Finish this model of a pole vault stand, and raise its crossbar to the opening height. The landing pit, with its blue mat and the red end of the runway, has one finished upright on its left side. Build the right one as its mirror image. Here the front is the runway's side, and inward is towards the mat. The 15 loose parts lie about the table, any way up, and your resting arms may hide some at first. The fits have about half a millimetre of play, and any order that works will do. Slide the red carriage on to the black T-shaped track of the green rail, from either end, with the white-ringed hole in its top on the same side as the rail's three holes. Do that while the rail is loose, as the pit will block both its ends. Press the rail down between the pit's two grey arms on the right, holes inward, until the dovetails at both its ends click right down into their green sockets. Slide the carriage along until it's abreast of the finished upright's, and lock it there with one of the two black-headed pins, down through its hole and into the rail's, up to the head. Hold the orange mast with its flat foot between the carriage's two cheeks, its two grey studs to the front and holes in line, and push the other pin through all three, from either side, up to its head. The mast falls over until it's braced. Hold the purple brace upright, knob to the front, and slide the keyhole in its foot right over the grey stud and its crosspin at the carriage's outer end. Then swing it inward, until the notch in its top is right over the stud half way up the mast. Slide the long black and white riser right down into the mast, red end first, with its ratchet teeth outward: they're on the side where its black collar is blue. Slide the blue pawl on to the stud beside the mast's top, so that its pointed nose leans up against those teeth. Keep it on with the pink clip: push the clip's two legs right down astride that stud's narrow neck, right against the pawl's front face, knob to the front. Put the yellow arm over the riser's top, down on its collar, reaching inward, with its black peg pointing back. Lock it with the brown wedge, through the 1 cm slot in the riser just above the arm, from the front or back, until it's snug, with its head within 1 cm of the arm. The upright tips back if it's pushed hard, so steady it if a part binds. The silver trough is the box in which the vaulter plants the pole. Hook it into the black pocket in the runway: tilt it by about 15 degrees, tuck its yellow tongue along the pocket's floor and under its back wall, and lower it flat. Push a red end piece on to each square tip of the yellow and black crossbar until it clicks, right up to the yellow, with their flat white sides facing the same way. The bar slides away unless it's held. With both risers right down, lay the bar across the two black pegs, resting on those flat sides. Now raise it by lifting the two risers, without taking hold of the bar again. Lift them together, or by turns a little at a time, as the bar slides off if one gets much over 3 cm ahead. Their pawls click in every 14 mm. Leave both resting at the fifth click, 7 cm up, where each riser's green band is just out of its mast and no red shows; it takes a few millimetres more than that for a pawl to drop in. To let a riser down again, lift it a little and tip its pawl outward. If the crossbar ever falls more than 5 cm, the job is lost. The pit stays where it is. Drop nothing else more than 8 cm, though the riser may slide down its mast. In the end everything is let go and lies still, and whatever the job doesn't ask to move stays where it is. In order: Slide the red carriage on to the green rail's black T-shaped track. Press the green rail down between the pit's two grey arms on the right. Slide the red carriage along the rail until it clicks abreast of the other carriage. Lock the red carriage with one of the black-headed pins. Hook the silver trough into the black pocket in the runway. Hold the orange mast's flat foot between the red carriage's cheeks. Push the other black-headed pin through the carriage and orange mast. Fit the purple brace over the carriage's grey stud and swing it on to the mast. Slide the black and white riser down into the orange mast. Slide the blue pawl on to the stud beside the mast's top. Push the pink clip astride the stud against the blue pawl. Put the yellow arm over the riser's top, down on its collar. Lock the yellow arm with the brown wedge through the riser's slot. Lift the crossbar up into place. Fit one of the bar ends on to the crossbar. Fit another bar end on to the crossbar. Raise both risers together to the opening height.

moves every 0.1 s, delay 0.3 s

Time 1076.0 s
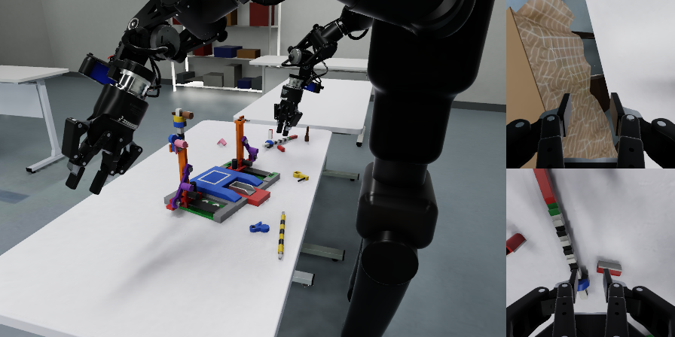C524 R525609570481598493442495581033e585505570 L431571380459582459546557568042e509485399

R500501505503496498500 Le500499508
R501501506504495498500e489493494 Le500499509
R500501506504495498500e488492493 L498498501
R497498506504494499500
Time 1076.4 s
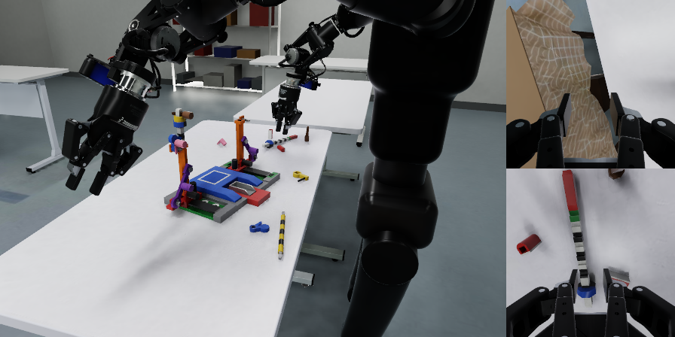C524 R525609574485599498435492575033e581504569 L432572380459582460545557569042e509485400

R499500505504494498500
R501501505503496498500
hold
hold
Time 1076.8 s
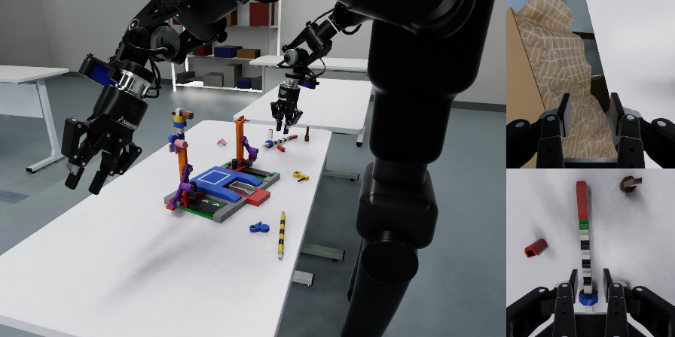C524 R526609577488599503429490570033e579502567 L431571380459582459546557568042e509485401

hold
hold
hold
hold
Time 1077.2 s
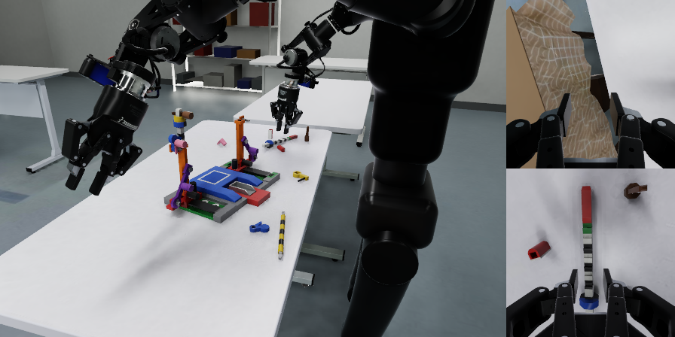C524 R526609577489599503428490569033e578502567 L431571381459582459546557568042e509485402

hold
R499503500
R499506501
R500507500
R500508499
R500508499
R499507499e492502495
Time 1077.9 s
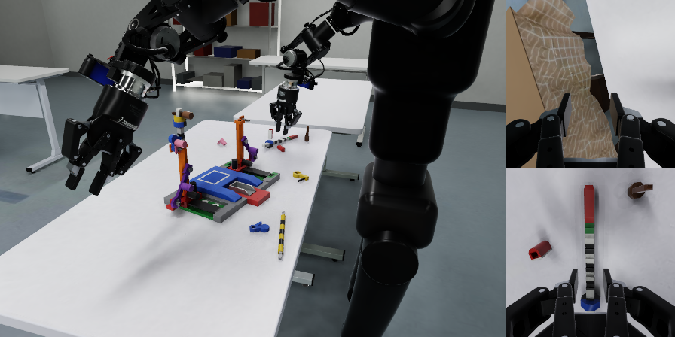C524 R526611578489599504428489568033e577503566 L431571381459582459546557568042e509485402

R499507499e491502494
R496506500
R497506500
R500507499
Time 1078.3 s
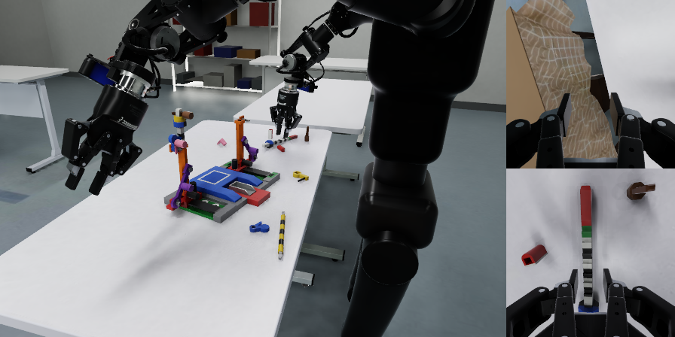C524 R526614578489599503428490569033e575505565 L431571381459582459546557568042e509485402

R501508499
R501506499
R500506499
R499507499
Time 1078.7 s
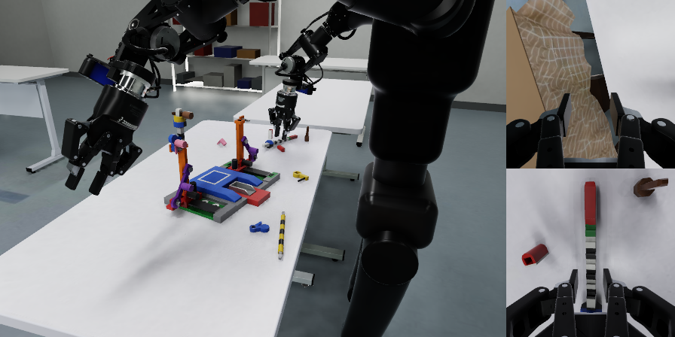C524 R525616578489599504428489568033e574507564 L431571381459582459546557568042e509485402

R500505498
R500505498e494502495
R499507499e493504494
R497504499
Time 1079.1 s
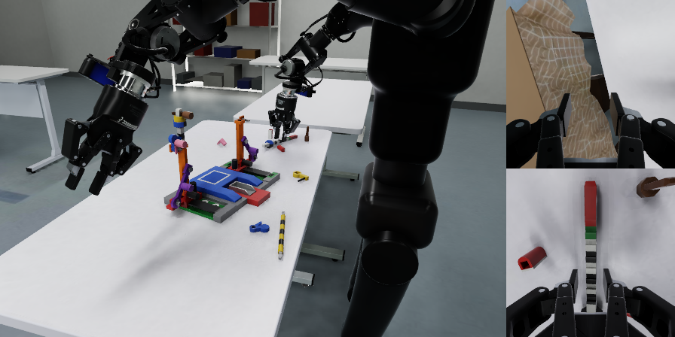C524 R525618578489599504428489568033e573508563 L431571381459582459546557568042e509485402

R500502499
hold
hold
hold
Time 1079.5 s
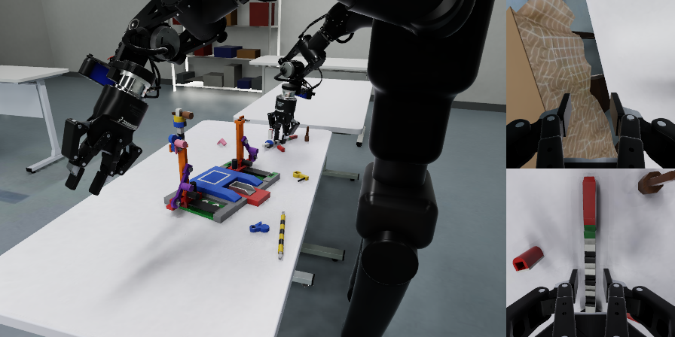C524 R524619578489599504428489568033e571509562 L431571381459582459546557568042e509485402

R501501500500500499467
R501501500500500499467
R500500499500500500481
R500500499500500500488
R500500499500500500488
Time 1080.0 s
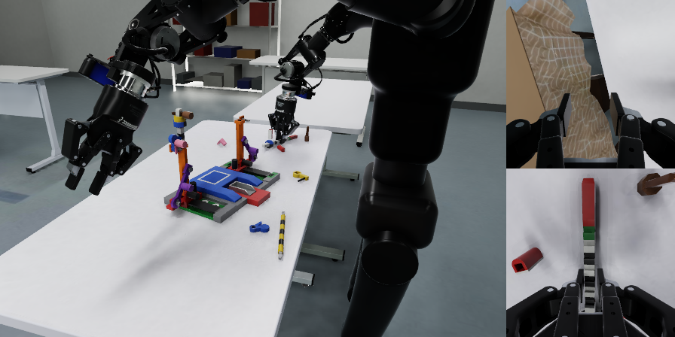C524 R524620578489599504428490568012e571509562 L431571381459582459546557568042e509485402

R500500499499500500488
hold
hold
hold
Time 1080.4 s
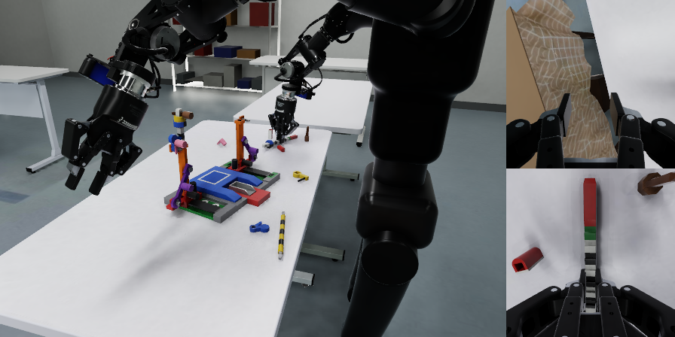C524 R524620578489599503428490568012e571509562 L431571381459582459546557568042e509484402

hold
R500488500 L507497511503503499500
R500476500 L514493522506507498500
R495469496499500502490 L517490527507508498500
R493470489496500505490 L518490528507508497500
R491472485494500506490 L519490529507508497500
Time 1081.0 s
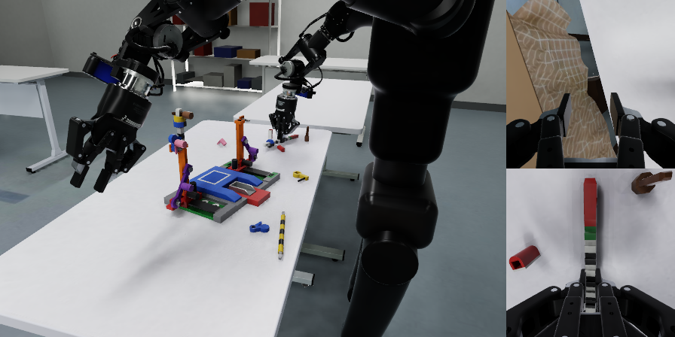C524 R525616577490599502428491568012e573506563 L434570385458584465550553568042e511480400

R491474483493500507490 L519490529508508498505
R490476479492500507490 L519490529508509498505
R490477478492500507490 L519490529507508498500
R492484486495500505490 L512493520505505498500
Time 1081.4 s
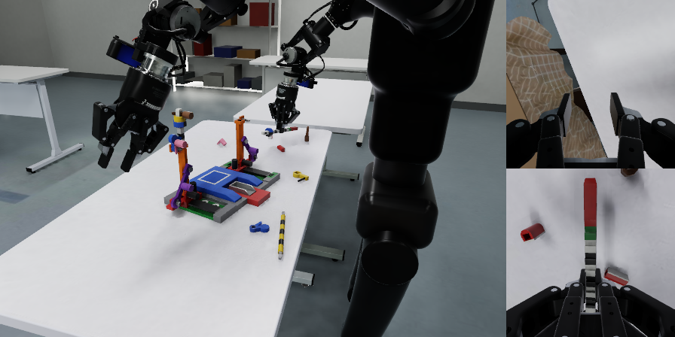C524 R522605570483598494428492569012e577498566 L441566398458588479560544567044e515472397

R493485486494501506490 L512493520505506498500
R492483480492501507490 L517492525506508498500
R491481478492500507490e509490503 L519491530508509498500
R493486486495500505490e504492500 L513494519505505499500
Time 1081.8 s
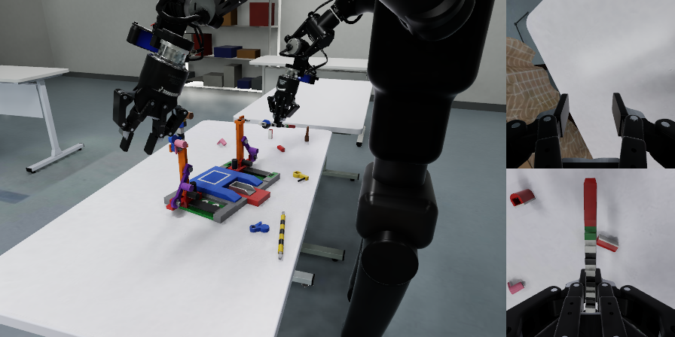C524 R519598561475595483429493570012e581494567 L447563407459591491568537564047e519466394

R493487486495500505490 L513493519505505498500
R492484481492500507490 L517492526506507498500
R491482477491500508490 L518490530508509498500
R495489486495500505490 L513494520505506498500
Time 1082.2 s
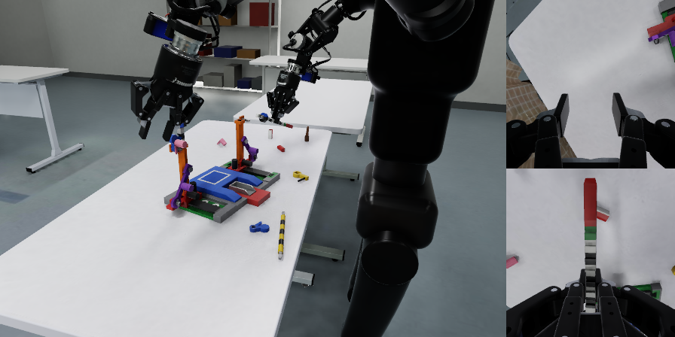C524 R517592553467591474430495571012e584491569 L454560417462592503575529559047e522463391

R495490485495500504490 L512493519505505499500
R492486480492501506490 L517492526506507498500
R491485476491500507490 L519490530507509497500
R496491486495500505490 L513494519505506498500
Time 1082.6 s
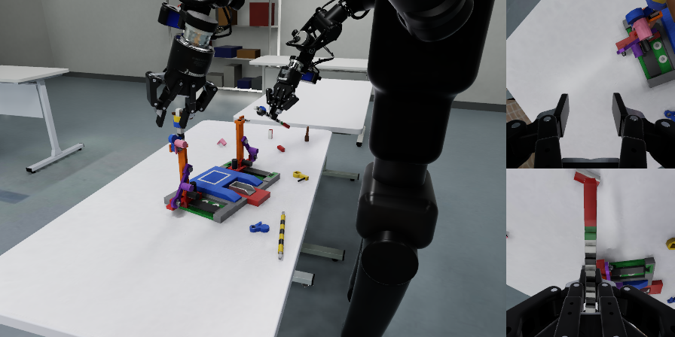C524 R514587545460584465430496571012e587491570 L460557428464592514581523554047e524461390

R496491485494500505490 L513494519505505499500
R493488480492501506490 L517492525507507498500
R492487477491500507490 L520490530508509497500
R496492485494500504490 L512494518504506499500
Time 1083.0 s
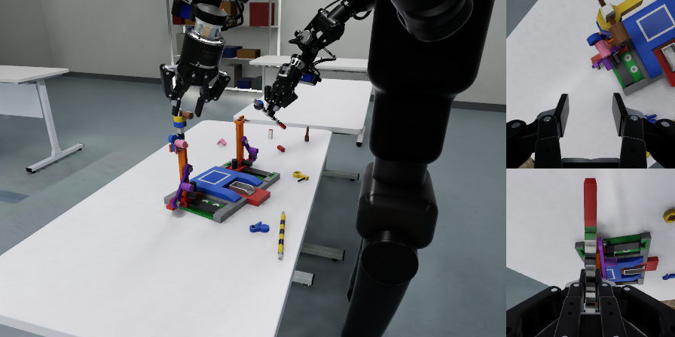C524 R511582537453576456430498571012e589492571 L466554437469592525587516547047e526460388

R496494485495501504490 L512494519504506499500
R493490479493500506490 L517492526506508498500
R493489475491500507490 L520491530508509498500
R495494484494500504490 L513494519505506498500
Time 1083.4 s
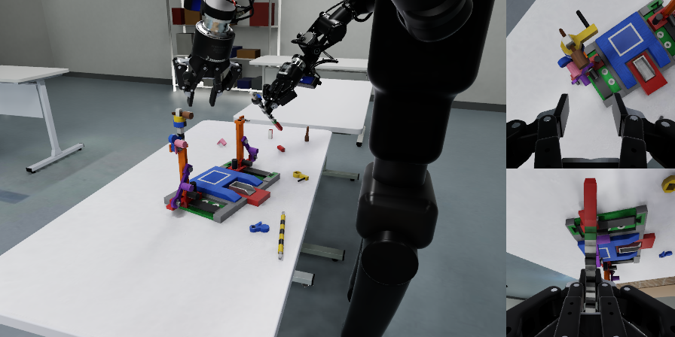C524 R508577529447567449431500572012e589493571 L472551447475590536591510539047e526459388

R497495483494499504490 L514494519504505498500
R493491478492500507490 L516493525506507498500
R493491474491500506490 L520492530507509498500e495505500
R496495482494500503490 L513495518504506498500
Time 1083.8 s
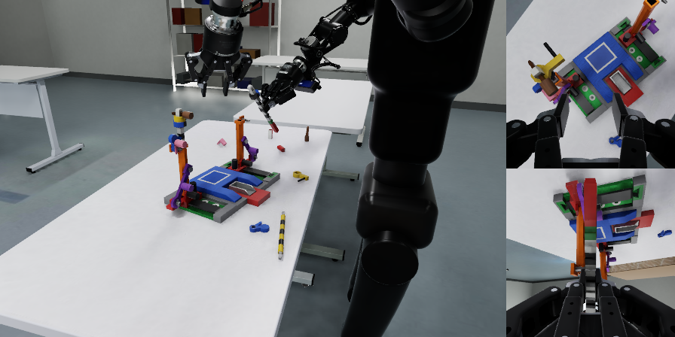C524 R505573521441556442430501572012e589496571 L478547458481587546595504531047e526459388

R495495482494500504490 L514495518505506498500
R493492476492500507490 L516493524506507498500
R493493472491499507490 L520492529507508497500
R493493469489499507490 L518493526506508498500
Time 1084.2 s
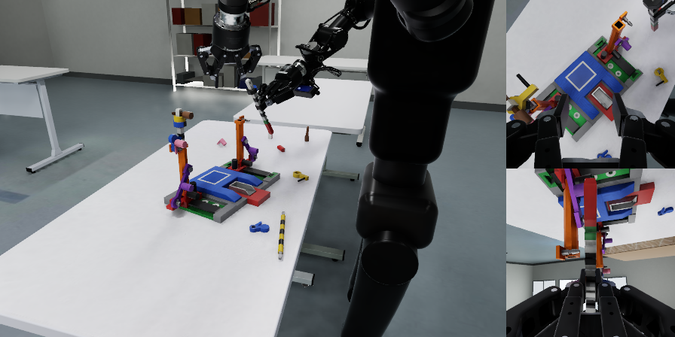C524 R503569513437545437431504572012e587500571 L485544468489582555598499521047e525460389

R491492467488500509490 L515494523505507498500
R494496474491500506490 L510495516504505498500
R495499475492499505490 L504498507e496506498
R492496477492500506490 L501501501e497506495
